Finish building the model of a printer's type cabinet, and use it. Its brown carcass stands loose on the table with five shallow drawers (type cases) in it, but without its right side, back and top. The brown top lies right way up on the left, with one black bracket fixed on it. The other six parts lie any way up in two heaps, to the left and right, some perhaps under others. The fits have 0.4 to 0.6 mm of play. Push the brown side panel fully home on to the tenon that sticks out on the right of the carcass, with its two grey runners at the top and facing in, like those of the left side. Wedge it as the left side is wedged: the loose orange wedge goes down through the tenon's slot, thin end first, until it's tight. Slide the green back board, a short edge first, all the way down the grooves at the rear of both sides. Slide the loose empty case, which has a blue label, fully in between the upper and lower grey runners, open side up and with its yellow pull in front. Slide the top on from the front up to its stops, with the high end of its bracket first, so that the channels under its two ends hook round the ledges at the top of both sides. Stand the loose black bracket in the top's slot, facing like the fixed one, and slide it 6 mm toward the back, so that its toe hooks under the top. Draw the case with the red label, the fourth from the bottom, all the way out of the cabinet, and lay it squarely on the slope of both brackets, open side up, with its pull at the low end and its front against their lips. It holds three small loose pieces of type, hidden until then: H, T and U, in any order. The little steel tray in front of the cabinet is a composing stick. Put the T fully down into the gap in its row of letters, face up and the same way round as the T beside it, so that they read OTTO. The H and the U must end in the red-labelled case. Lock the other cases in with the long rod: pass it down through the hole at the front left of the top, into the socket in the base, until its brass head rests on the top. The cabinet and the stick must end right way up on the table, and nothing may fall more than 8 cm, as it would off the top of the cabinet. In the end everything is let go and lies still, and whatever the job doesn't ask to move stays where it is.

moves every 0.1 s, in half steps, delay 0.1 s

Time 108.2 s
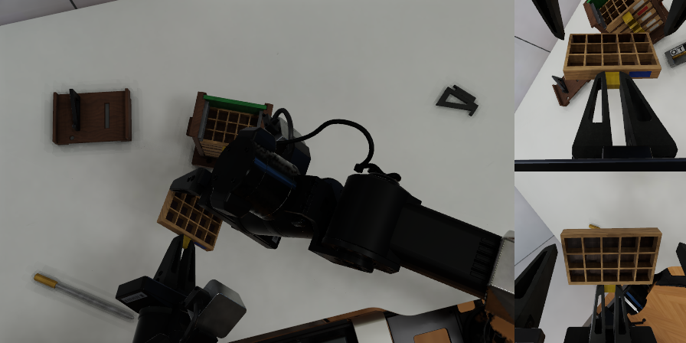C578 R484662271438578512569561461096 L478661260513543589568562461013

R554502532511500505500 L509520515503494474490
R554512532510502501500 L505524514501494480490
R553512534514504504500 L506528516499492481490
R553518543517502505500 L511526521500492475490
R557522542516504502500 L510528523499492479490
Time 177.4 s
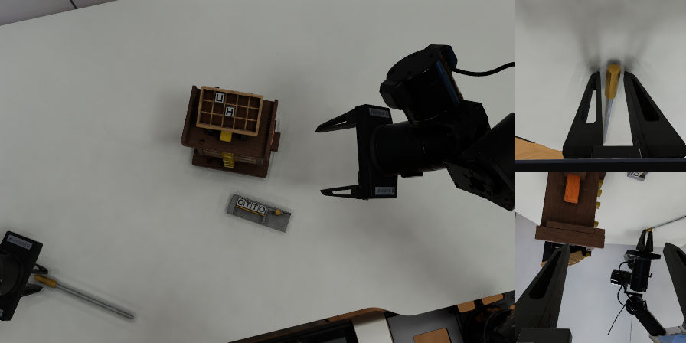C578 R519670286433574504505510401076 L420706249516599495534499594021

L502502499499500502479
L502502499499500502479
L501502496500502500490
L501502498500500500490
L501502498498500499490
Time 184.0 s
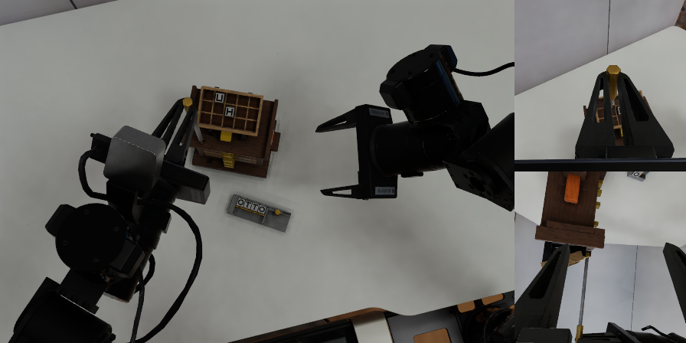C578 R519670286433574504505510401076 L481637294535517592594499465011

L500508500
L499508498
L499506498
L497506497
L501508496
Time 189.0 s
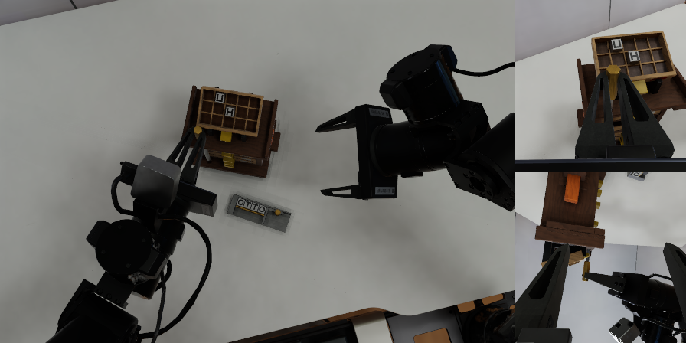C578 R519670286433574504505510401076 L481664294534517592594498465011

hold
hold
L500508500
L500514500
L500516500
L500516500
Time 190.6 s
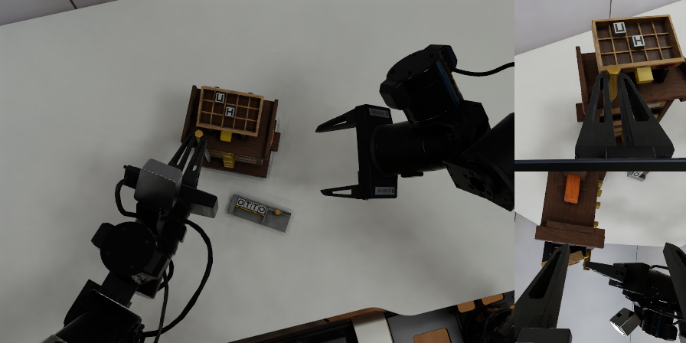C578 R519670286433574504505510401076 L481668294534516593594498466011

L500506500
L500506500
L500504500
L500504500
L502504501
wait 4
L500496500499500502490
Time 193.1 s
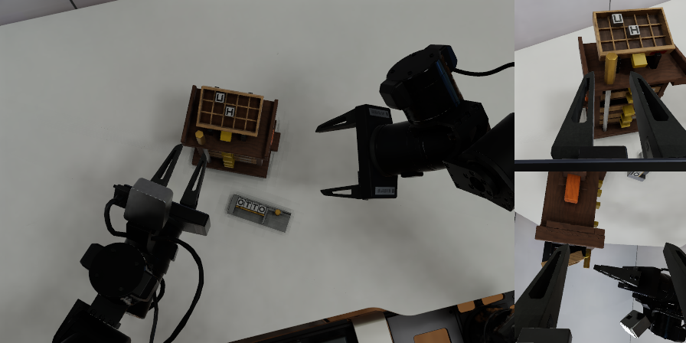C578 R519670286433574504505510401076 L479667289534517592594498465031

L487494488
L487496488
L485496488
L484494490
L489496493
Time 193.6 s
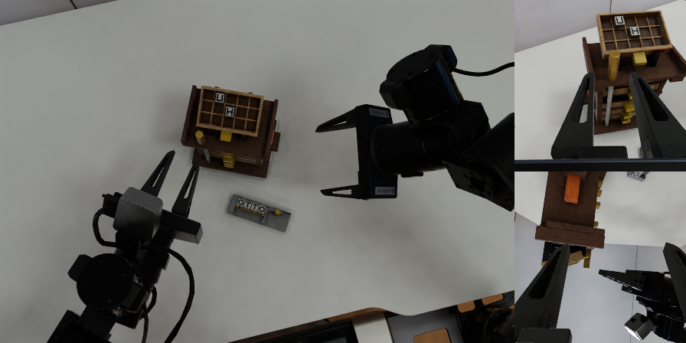C578 R519670286433574504505510401076 L476665286535516592594497465031

L495498497
L499502498
L499504498
L499504498
L499504498
L498504499
hold
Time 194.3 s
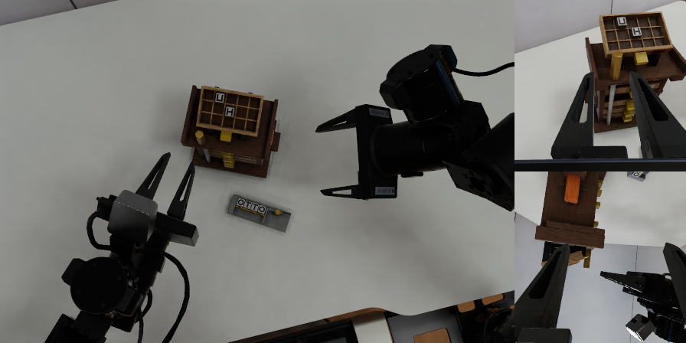C578 R519670286433574504505510401076 L475665285535516592594497465031

hold
hold
hold
hold
hold
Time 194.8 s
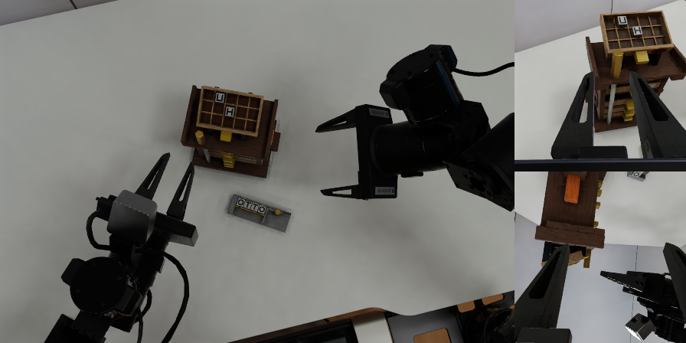C578 R519670286433574504505510401076 L475665285534516592594497465031

hold
hold
hold
hold
hold
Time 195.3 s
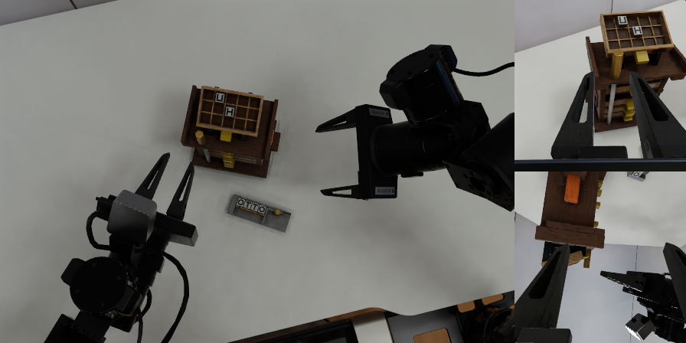C578 R519670286433574504505510401076 L475665285535516592594497465031

hold
hold
hold
hold
hold
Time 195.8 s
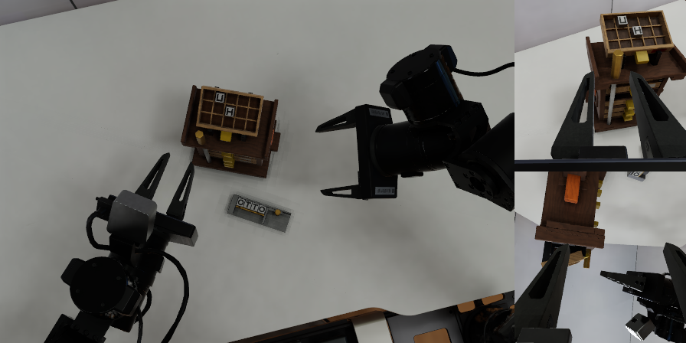C578 R519670286433574504505510401076 L475665285534516592594497465031

done
